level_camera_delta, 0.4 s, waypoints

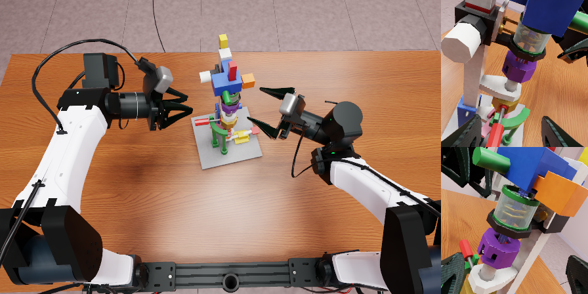R 91 522 318, -91 -4 41, 39 -38 84, 72. L -80 523 319, 91 35 24, 33 -25 -91, 44. Camera 795, 1 93 38, 100 -1 0

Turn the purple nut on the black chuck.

R485533490463516528501 L492585501522523524501
